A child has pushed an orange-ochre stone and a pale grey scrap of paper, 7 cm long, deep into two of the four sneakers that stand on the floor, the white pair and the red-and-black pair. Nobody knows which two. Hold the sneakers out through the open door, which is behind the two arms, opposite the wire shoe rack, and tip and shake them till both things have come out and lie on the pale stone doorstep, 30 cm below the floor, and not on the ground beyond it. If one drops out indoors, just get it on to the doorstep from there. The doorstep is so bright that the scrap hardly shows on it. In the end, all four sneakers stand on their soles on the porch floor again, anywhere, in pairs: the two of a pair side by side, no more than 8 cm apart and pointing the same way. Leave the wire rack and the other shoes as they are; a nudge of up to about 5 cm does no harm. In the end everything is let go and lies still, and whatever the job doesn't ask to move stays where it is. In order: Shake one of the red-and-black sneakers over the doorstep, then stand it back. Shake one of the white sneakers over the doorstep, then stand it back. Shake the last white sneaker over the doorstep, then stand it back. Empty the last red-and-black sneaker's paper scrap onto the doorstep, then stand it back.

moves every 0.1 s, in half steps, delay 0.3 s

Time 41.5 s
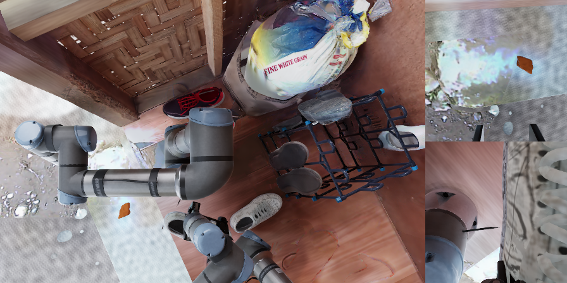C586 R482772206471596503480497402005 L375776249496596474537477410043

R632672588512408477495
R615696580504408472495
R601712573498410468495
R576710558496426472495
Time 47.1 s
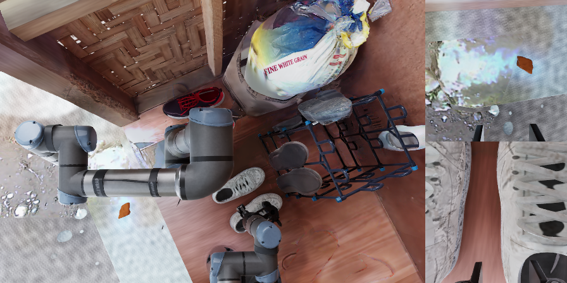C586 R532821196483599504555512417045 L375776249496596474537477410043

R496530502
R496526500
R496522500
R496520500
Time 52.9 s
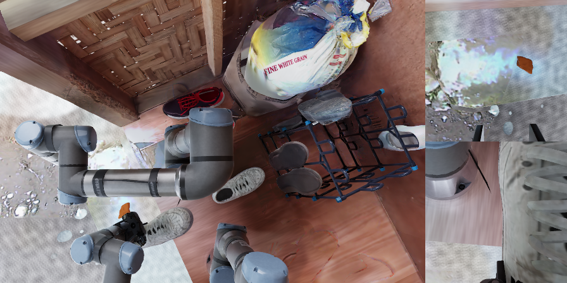C586 R433791190542590506552481417006 L375776249496596474537477410043

R437680449551458403493
R455678455557458404493
R467676458561456406493
R480664465564456414493
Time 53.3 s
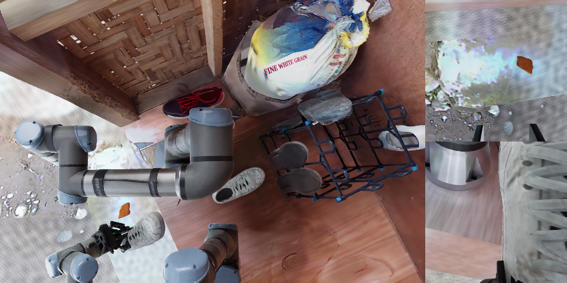C586 R421813184571565529556474421006 L375776249496596474537477410043

R488654467566458421493
R496628476557462436493
R499602480550468449493
R501568488532478466493
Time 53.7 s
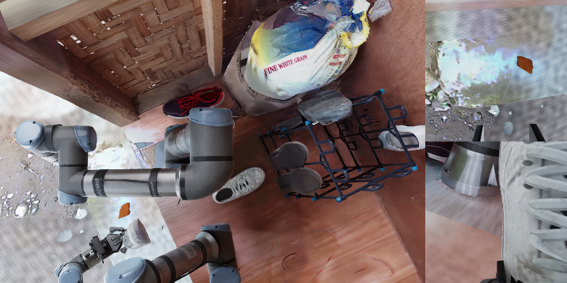C586 R417834179580525554559472425006 L375776249496596474537477410043

R501540492522486479493
R500520496511492489493
R500508498506496494493
hold
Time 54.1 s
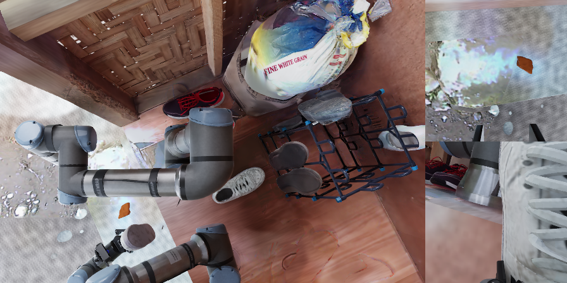C586 R417846176575498566563474427006 L375776249496596474537477410043

hold
hold
R500496500
hold
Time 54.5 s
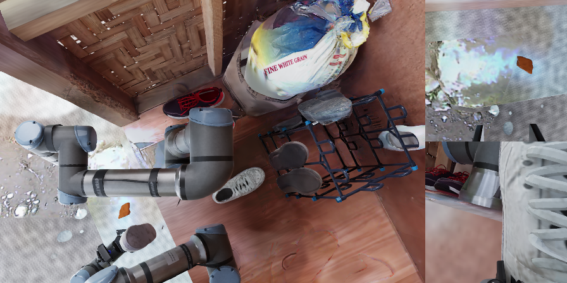C586 R417848176574495567564475428006 L375776249496596474537477410043

hold
hold
hold
hold
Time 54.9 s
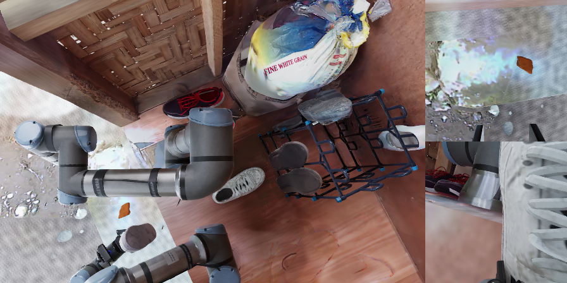C586 R417847176574494567564475427006 L375776249496596474537477410043

R500432496512500497493
R498364494527498492493
R497418488547496493493
R495494482565492495493
R492462473582484498493
R492406465594478501493
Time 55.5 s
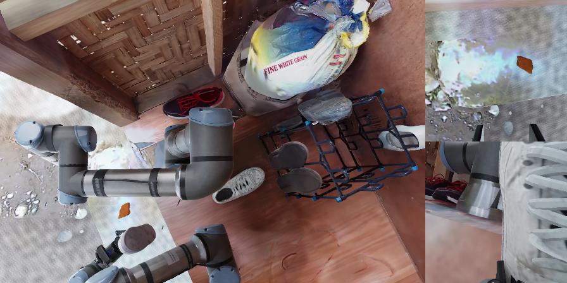C586 R417839176574489567564478426006 L375776249496596474537477410043

R491448457608466506493
R489512451618456510493
R492478445621444517493
R496424444621434521493
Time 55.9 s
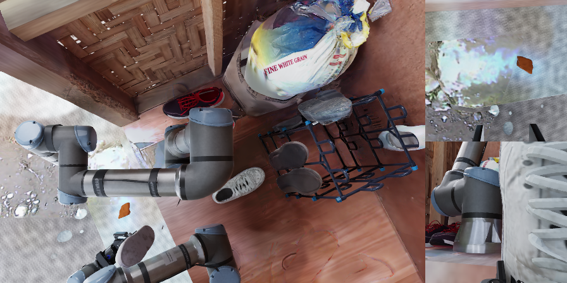C586 R416833173570466563568504427006 L375776249496596474537477410043

R502472448610428528493
R507542452600424531493
R511508461582430532493
R512450469568436531493
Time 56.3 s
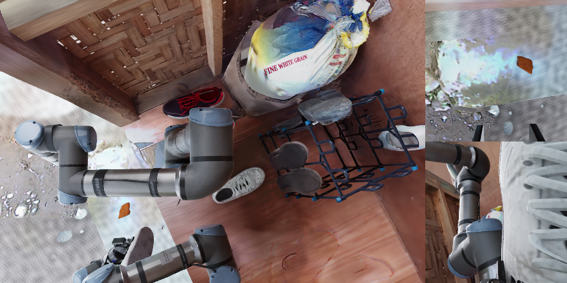C586 R415829166560441554580540456006 L375776249496596474537477410043

R511492481545454521493
R509552489529470514493
R505510492516484507493
R502450496508492505493
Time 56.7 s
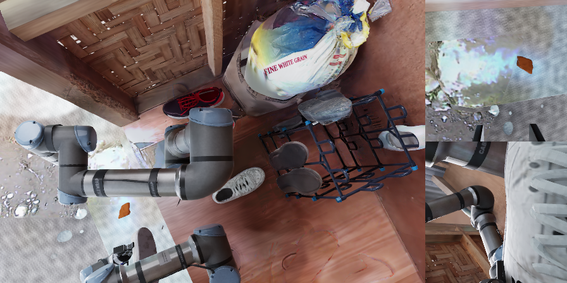C586 R416828162553431548580559496007 L375776249496596474537477410043

R504494498
R502552500
R502570500
R502572500
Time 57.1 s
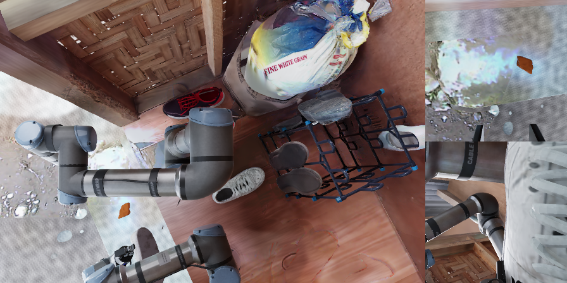C586 R417828161553429547578562505007 L375776249496596474537477410043

R502550500
R502530500
R502516500
R502510500
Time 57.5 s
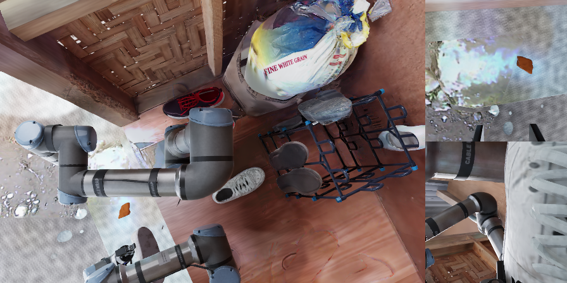C586 R417835161553429547578562506007 L375776249496596474537477410043

R502506500
R502504500
hold
hold
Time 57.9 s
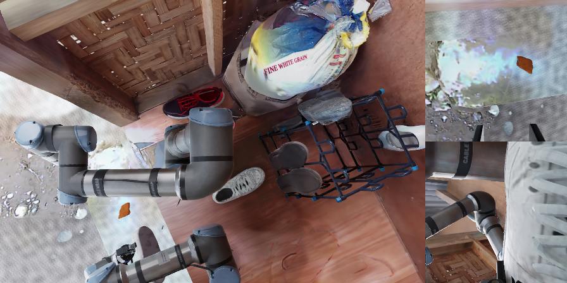C586 R417837161553429547578562506007 L375776249496596474537477410043

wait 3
R497428514465532485493
R496360528430562473493
R495442546390582464493
R498546560363590460493
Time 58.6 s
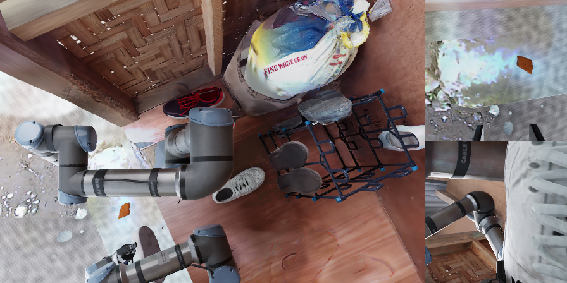C586 R417837161553429547578562505007 L375776249496596474537477410043

R501528568341584458493
R503478572327578457493
R499538566329568452493
R498608560331558446493
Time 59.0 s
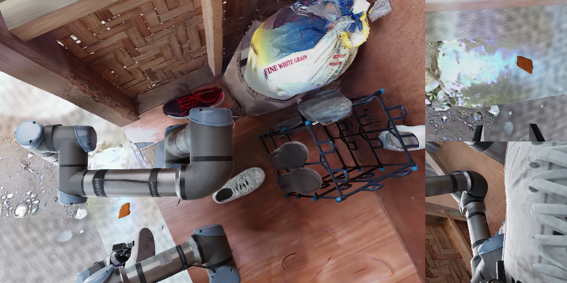C586 R417831166562445556579542455007 L375776249496596474537477410043

R497542546367544450493
R494466534401530455493
R491502513462514465493
R488552495518500475493
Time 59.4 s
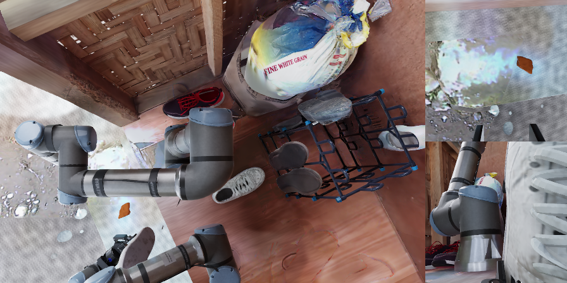C586 R417835173571471564565492425007 L375776249496596474537477410043

R488482475575480495493
R489396459616462510493
R492442445638438528493
R494516437650420539493
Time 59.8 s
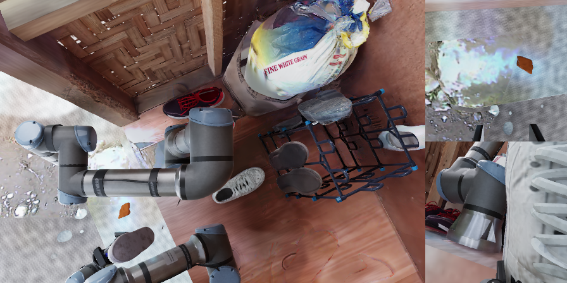C586 R416837174570470564559474423007 L375776249496596474537477410043

R499482436645406546493
R507424436639394550493
R514486447623394553493
R519558455609396552493
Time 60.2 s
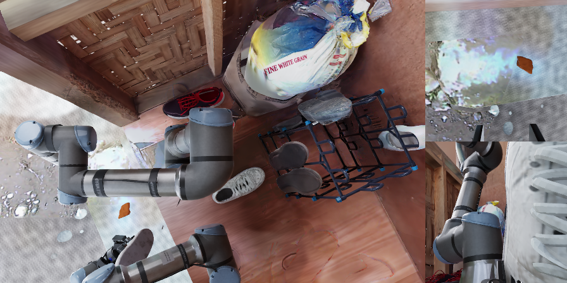C586 R415830168562444555575521438007 L375776249496596474537477410043

R516504467579420540493
R512434479552446528493
R507484488529470514493
R502556494514484507493
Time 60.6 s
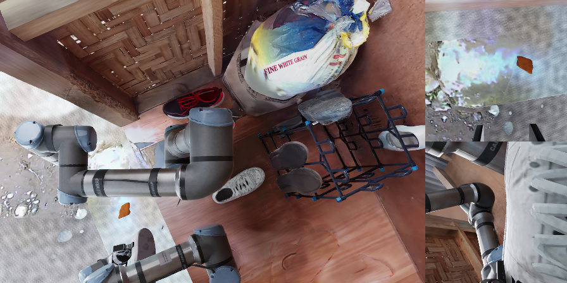C586 R417831162553430548582557491006 L375776249496596474537477410043

R500578498506492502493
R500578500
R502554500
R500530502
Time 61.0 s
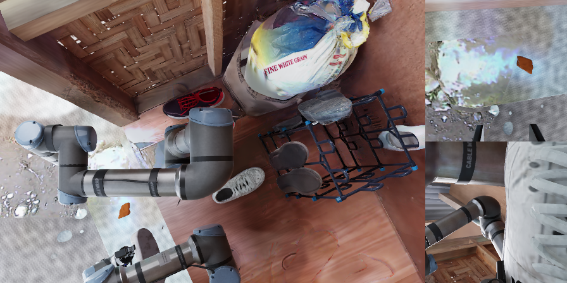C586 R418831161552428546578562508006 L375776249496596474537477410043

R500516500
R500508500
hold
hold
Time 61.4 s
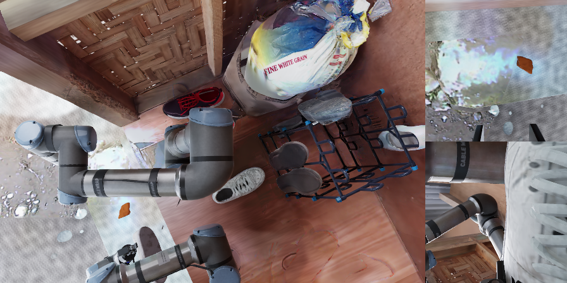C586 R418837161551428546578562509006 L375776249496596474537477410043

hold
hold
hold
R499486510491504509493
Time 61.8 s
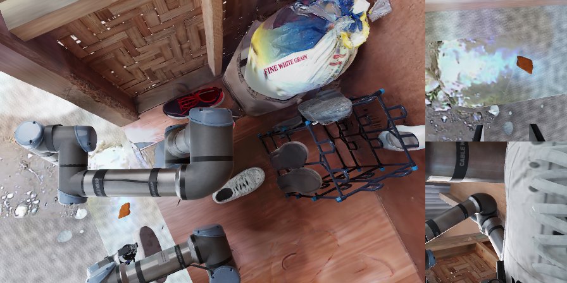C586 R418838161551428547578562509006 L375776249496596474537477410043

R501474518482508521493
R501452536465514540493
R504434550452518555493
R505416565437520570493
R507404573428522579493
R509396577420522584493
R510392581415520588493
